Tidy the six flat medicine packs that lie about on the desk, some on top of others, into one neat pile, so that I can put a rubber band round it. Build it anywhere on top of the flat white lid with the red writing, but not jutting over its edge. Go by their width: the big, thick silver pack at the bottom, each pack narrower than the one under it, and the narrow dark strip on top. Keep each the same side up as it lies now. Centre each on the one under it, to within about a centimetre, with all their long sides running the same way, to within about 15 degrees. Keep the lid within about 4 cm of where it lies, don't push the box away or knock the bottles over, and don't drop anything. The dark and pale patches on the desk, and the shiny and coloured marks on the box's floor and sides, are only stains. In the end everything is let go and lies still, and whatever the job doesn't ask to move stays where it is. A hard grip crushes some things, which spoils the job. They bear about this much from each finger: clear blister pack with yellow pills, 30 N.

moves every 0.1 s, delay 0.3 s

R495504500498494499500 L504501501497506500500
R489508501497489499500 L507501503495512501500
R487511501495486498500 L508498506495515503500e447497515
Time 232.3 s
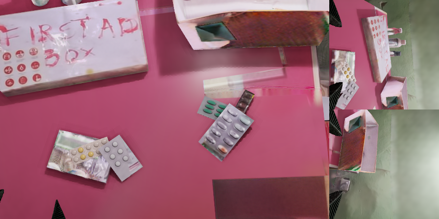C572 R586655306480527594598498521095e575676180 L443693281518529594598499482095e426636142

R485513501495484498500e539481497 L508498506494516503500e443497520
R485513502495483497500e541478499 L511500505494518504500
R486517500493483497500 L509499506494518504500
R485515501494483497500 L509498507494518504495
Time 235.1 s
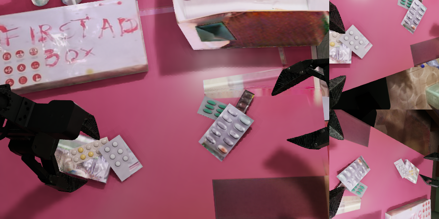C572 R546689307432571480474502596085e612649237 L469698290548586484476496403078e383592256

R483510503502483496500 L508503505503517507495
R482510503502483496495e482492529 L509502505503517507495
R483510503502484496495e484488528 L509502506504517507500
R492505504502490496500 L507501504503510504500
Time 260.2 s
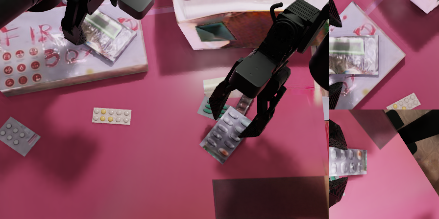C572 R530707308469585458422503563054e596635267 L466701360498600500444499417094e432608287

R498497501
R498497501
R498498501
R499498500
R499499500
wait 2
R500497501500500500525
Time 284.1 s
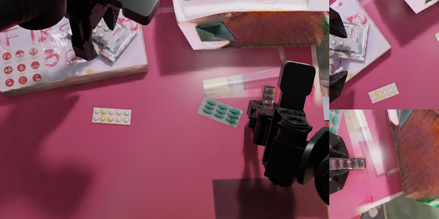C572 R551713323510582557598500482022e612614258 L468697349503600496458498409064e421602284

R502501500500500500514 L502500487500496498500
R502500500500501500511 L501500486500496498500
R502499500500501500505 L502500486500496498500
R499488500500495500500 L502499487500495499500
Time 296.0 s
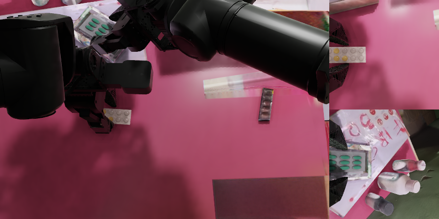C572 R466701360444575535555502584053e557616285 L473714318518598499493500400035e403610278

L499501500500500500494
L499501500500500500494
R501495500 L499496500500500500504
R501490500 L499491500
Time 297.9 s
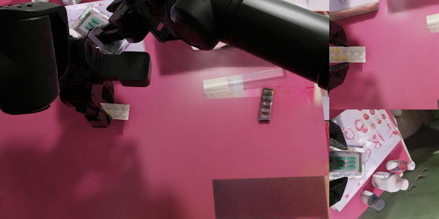C572 R466693360444575535555502583053e559610285 L472707318518598499493500400031e402606277

R512472499501499501500
R519473493
R515479497
R517482496
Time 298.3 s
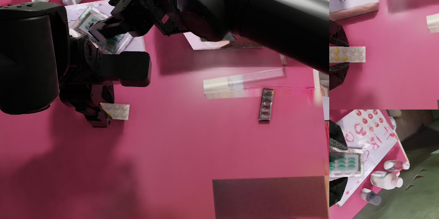C572 R468685358444576535555502584053e563606284 L472707318518598499493500400031e402606277

R524484490
R532482491501502500500
R533484491
R533488488500503500496
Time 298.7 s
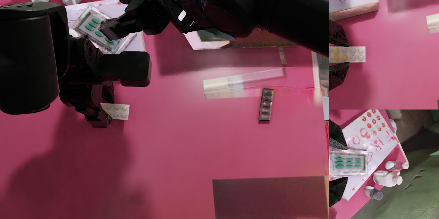C572 R476678355444576534554502584053e571601282 L472707318518598499493500400031e402606277

R534491489500505500500
R534493489501507501500e535504484
R534495488501508501500e535506482
R534499486500509501500
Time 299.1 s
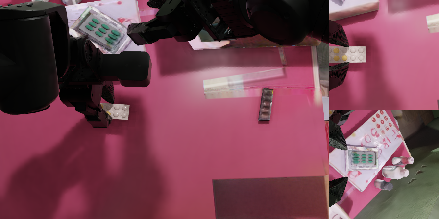C572 R489673350446576536557502582052e585598277 L472707318518598499493500400031e402606277

R534501486500509500500
R534502487500511500500
R534502488500512500500
R533505487500513501495
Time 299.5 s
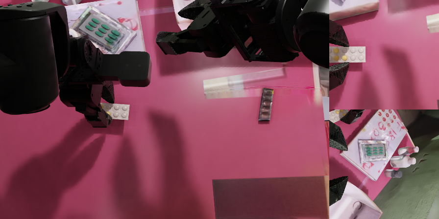C572 R502672345451575543567501575050e597599270 L472707318518598499493500400031e402606277

R533507487500514501495
R533511485499515500495 L499486506500502501500
R533512486499516500500 L499472511500504501500
R520509491499509500500 L499478513
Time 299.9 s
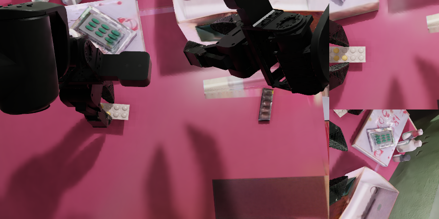C572 R516673340459575552579500561048e608601262 L472707318518598499493500400031e402605277

R520511490499510500500 L496485518501504500500
R526512489500515500500 L494485524499508501500
R531519485499518500500 L492484534500509501500
R531521485499519500500 L493488536500510501500
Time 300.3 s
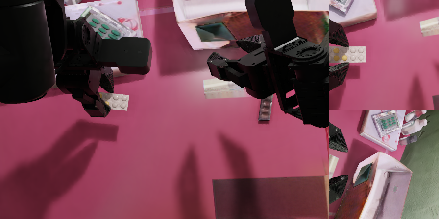C572 R526676336470575558589500546045e614605255 L472699321518598497488499401032e403601277

R529523485499519500500 L491493536500510502500
R527526485498518500500 L492495536500510502500
R524529486498517500495 L492499535500510501500
R522530487499516500495 L492501535500510501500
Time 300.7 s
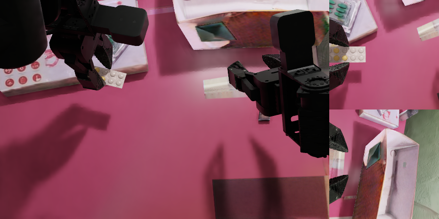C572 R539682332486575565598500521045e618609249 L471693333517598493473498404032e407599278

R512522490499509500500 L494502521500505501500
R508521491498506500500 L495503519500504501500
R509519496499507500500 L496503520500507501500
R508523494499506500500 L496504521500506501500
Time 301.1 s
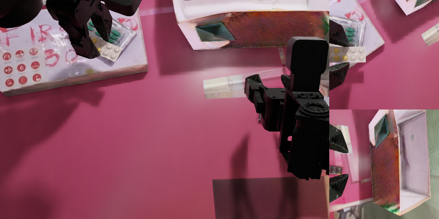C572 R548691328501575566600500498041e619614247 L468691346515599491459498409032e415602282

R505516496499504500500 L497503513500503501500
R502514496 L497504511500502501500
R501512499500502500500 L498504510500503501500
R501512499 L498506509500502500500
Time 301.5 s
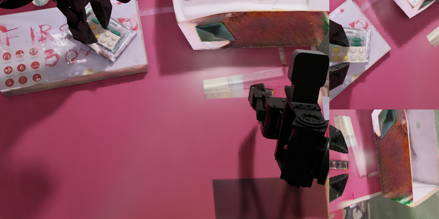C572 R551698326507575565599500489040e619618247 L467692353513599490452497412032e421606285

R500511498 L498505507500502500500
R500509499 L498504507
R500509499500501500500 L499504507500502501500
R500508500 L499504506
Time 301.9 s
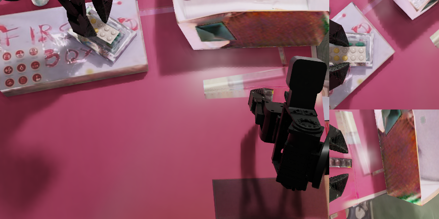C572 R552702326508575565599500487040e618620248 L466693356512599489448497414032e427609286

R500508499 L499504506500501500500
R500505500 L499503503
R500503500 L499503501
hold
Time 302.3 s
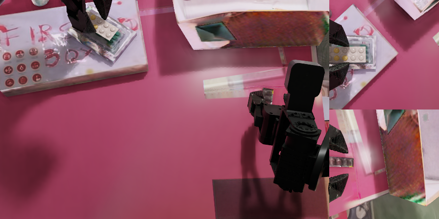C572 R553704326509575565599500486040e618621248 L466694359511599489446497416032e431612287

hold
hold
hold
hold
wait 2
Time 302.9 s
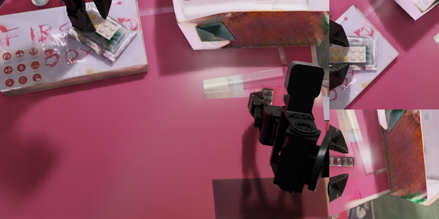C572 R553705326509575565599500486040e618622248 L466694359511599489446497416032e433614287

hold
R497507497499502500500 L501502500
R495513494499503501500 L503504500500501500500
R494518492 L503506500e510508501
R497519493498501500500 L502506500
R499516495 L501508500
R500512498 L501509500e509510500
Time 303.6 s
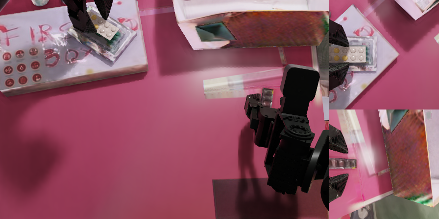C572 R551708325510576565599501484040e616623250 L466695360511599489445497416032e434615287

R500508499 L501508499
R500505499 L501505499
R500502500500500500474 L501502500499500500514e506504500
R500501500500500500474 L501501500499500500514
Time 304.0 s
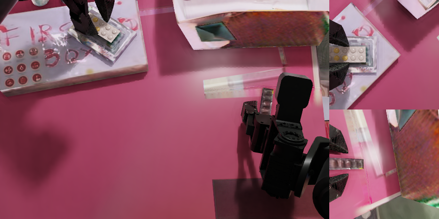C572 R551714323511577563599501483040e615626251 L467698360511599489445497416032e436617287

R500500500500500500480 L502500499500500500512
R500501499500500500492 L500500499500500500505e496498500
R500501499500500500493
R500501499500500500493
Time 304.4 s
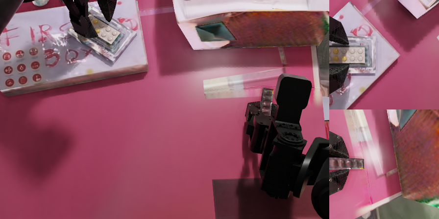C572 R551714324511576564599501483022e615626251 L467699360511599488445496416042e438619287

R500501499500500500493
hold
R500496499 L500495500
R500491499 L500490500
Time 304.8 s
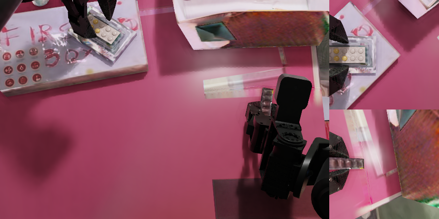C572 R551714324511576564598501483022e615626251 L467699360511599488445496416044e437618287

R500480500 L499480501
R501471504 L499473501
R501477506 L500481502
R502488506 L501492502
R502495503
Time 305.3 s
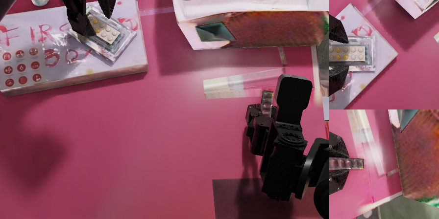C572 R550711322510577562599500483022e616625250 L467695359511599487445495416044e435616287

R501496503
R501496503
R501496503
R501496502
R501498501
hold
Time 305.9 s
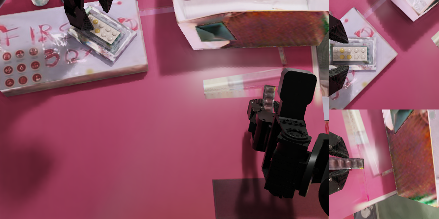C572 R551708323510577563599501483022e616623250 L467691360511599488445496416044e434614287

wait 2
R488497502500495500490
R475495503500491500490
R465493506500487500504
R462493507500486500500
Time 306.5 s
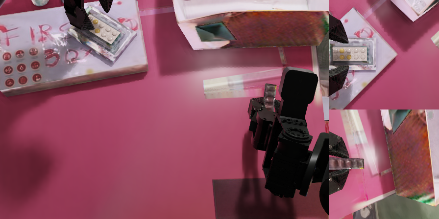C572 R550707323510577564599500484022e616623250 L467691360511599488445496416044e434614287

R463492509501486500490
R462492509501486501490
R463492510500486501504 L495500493
R463491511501486500500 L490499486
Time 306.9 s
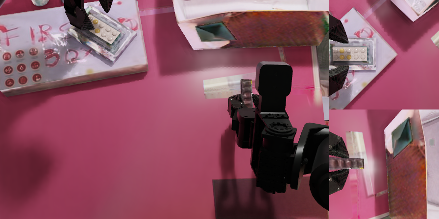C572 R538705325499577564600500501021e613622255 L467691360511599488445496416044e433613287

R464491513501487500490 L484497481
R463492512500486500490 L485497480
R464491514501487500504 L484497480501501500500
R465491515501487500500 L484497479
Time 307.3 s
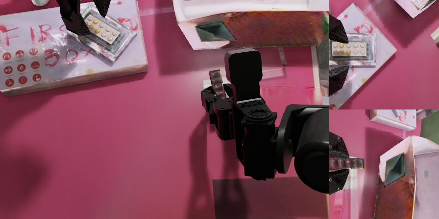C572 R523702329486576563598501521021e608619261 L465691356512599488446496416044e426610286

R465492515500487500490 L483497479
R465491516501487500490 L484498479
R465491517501487500504 L484498479501500500500
R466492517501487500500 L484498479
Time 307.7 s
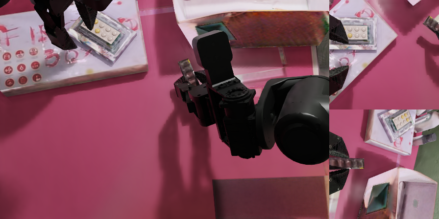C572 R510699334474576559592501539021e601616268 L459690348512599489445497416044e412605282

R466491519501488500490 L484498478
R467492519500488500490 L484498479
R467492519500488500504 L484498479501500500500
R468492520501488500500 L484498479
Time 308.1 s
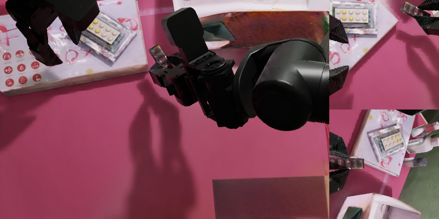C572 R496696340463576554584502555021e592613275 L453689340512599489445498416044e401602276

R467493520501488500490 L484498478
R469494520501489500490 L485498480
R480496513500494500504 L490499488
R484499510500495499500 L491499489501500500500
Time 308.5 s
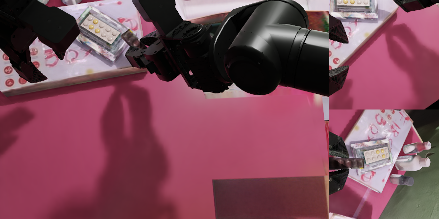C572 R484693348454576546573502569021e581609280 L446688331512599490445498416044e393600269

R484500510500493499490 L491499488
R483499511500493500490 L491500488
R488500508500496500504 L494500492
R491502506500497499500 L494500493
